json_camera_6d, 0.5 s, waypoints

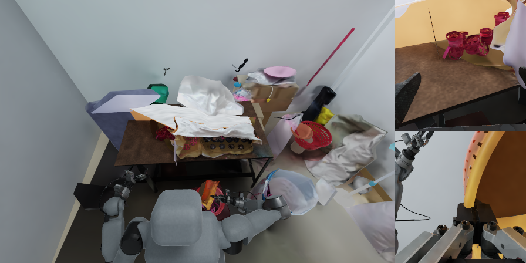R 103 495 1201, -98 -18 9, 7 10 99, 3. L -395 241 1099, 23 -58 78, 97 19 -14, 100. Camera 1216, -1 -63 -78
{"right": {"position": [0.103, 0.495, 1.201], "rotation": [0.190, -0.978, 0.084, 0.069, 0.099, 0.993], "gripper": 0.003}, "left": {"position": [-0.395, 0.241, 1.099], "rotation": [0.071, -0.791, -0.607, 0.971, 0.194, -0.138], "gripper": 0.100}}

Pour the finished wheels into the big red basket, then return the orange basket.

{"right": {"position": [0.119, 0.442, 1.179], "rotation": [-0.099, -0.990, 0.101, 0.127, 0.088, 0.988], "gripper": 0.000}, "left": {"position": [-0.395, 0.241, 1.099], "rotation": [0.071, -0.791, -0.607, 0.971, 0.194, -0.138], "gripper": 0.100}}
